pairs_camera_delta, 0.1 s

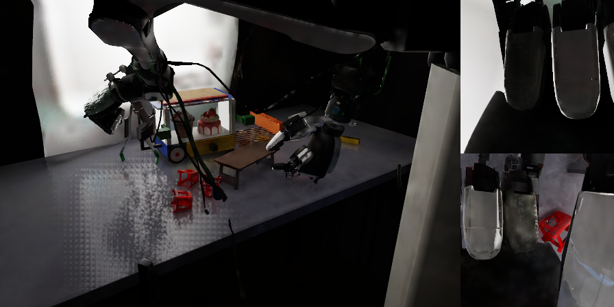R 104 9 881, -87 7 49, -28 -89 -37, 34, tips 41 100 68, 43 40 74, 27 74 5, 41 73 -7, 56 69 -19. L -242 -76 934, 24 -1 97, -97 -10 24, 64, tips 31 -118 76, 36 -29 80, 19 -74 13, 33 -75 -3, 47 -74 -14. Camera 412, 0 -92 -38

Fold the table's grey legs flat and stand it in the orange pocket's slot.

R: position x=-9 y=+1 z=+2 rotation rx=-3.5 ry=-3.7 rz=+3.7 grip=+5 thumb thumb_x=+0 thumb_y=+0 thumb_z=+0 index index_x=+0 index_y=+1 index_z=+0 | L: position x=-4 y=+4 z=-14 rotation rx=+0.0 ry=+0.0 rz=+0.0 grip=+5 thumb thumb_x=+0 thumb_y=+0 thumb_z=+0 index index_x=+0 index_y=-1 index_z=+0
